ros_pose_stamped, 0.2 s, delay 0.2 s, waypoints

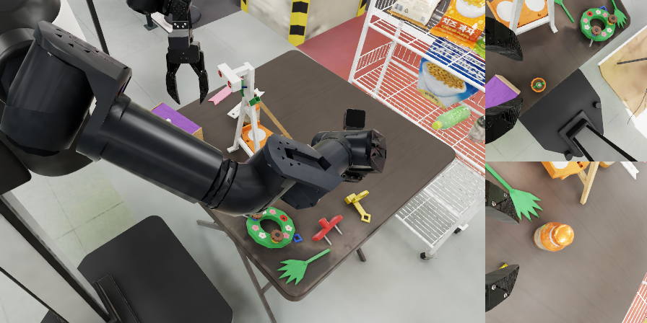R 581 -306 -40, 37 34 -86, 68 -74 0, 61. L 345 70 95, -22 -31 -92, -79 61 -1, 61. Camera -38 -644 820, 39 49 -78, 78 -63 0
right_pose: {position: {x: 0.5809, y: -0.3059, z: -0.0395}, orientation: {x: -0.899, y: -0.351, z: -0.244, w: 0.093}}
right_gripper: {position: 0.0614}
left_pose: {position: {x: 0.3448, y: 0.0695, z: 0.0954}, orientation: {x: 0.431, y: -0.881, z: 0.091, w: 0.171}}
left_gripper: {position: 0.0613}

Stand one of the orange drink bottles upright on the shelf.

right_pose: {position: {x: 0.5809, y: -0.3072, z: -0.0398}, orientation: {x: -0.899, y: -0.355, z: -0.240, w: 0.094}}
right_gripper: {position: 0.0615}
left_pose: {position: {x: 0.4182, y: 0.0838, z: 0.0678}, orientation: {x: 0.607, y: -0.764, z: 0.150, w: 0.159}}
